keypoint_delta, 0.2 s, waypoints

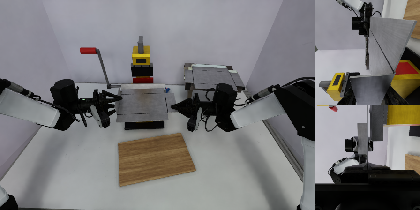R 70 412 454, -100 1 5, 1 100 -3, 2. L -141 395 460, 97 6 22, -5 100 -4, 40. Camera 589, 1 66 75, 100 -1 0

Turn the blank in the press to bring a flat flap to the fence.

R495510549500504502500496502 L495510555500495500500505500
